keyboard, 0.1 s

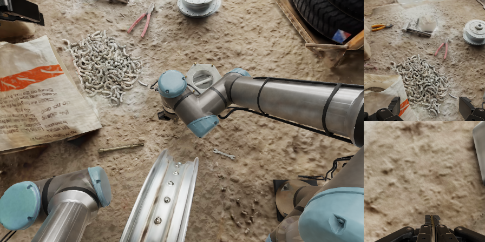R -27 757 240, 0 100 0, 97 0 24, 6. L -335 320 315, 1 86 51, 100 -1 -1, 88. Camera 770, 0 96 29, 100 0 0

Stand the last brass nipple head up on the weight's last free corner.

R> r6 x6
